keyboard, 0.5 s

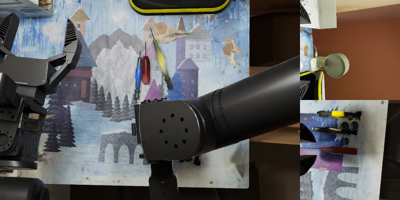R -47 809 -57, 0 100 -2, -100 0 -10, 23. L -242 629 151, 12 26 96, 99 -1 -12, 94. Camera 853, -9 100 -1, 100 9 0

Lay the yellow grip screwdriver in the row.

R> a1 w71 q7
